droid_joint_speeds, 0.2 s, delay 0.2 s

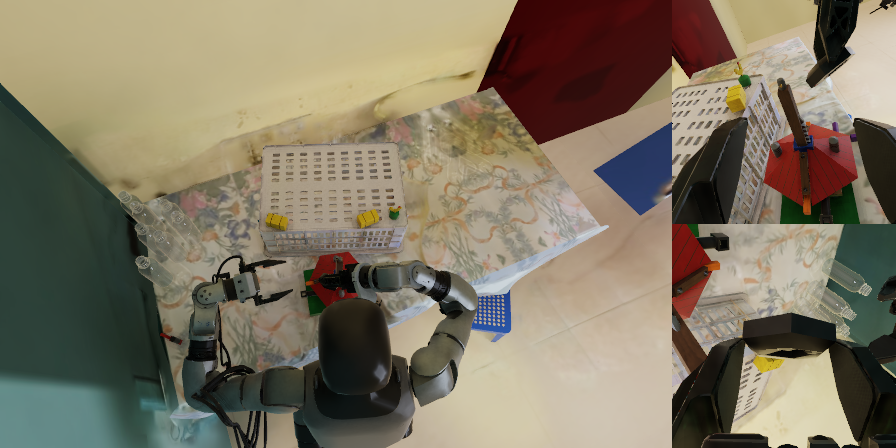R joints -73 -44 30 -28 -16 -25 76, 229 36 296, 21 68 -70, -23 73 64, 46. L joints -10 68 20 -13 -54 5 -75, 236 143 308, 23 -96 -16, -94 -17 -29, 60. Camera -43 47 1163, 43 -3 -90, -6 -100 0

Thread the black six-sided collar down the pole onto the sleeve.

[-0.29, -0.09, 0.08, 0.16, -0.24, -0.51, 0.04, 1.00, 0.00, 0.00, 0.00, 0.00, 0.00, 0.00, 0.00, 0.26]
